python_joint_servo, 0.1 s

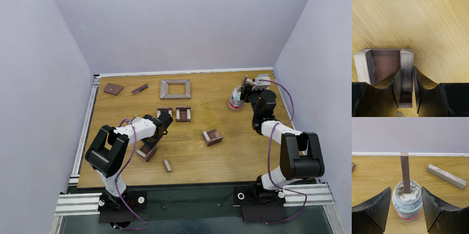R joints 0 86 40 44 -3 1, 460 -299 208, 100 4 -5, 4 -100 0, 46. L joints -36 100 58 -49 -33 -88, 267 193 32, 29 44 -85, 80 -60 -3, 17. Camera -171 49 970, 53 0 -85, -4 -100 -2
right.servo_j([-0.004, 1.501, 0.705, 0.759, -0.052, 0.011])
right.gripper.move(0.046)
left.servo_j([-0.632, 1.737, 1.014, -0.858, -0.570, -1.530])
left.gripper.move(0.017)

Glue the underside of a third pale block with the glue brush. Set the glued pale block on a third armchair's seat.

left.servo_j([-0.631, 1.745, 1.009, -0.855, -0.566, -1.530])
left.gripper.move(0.000)
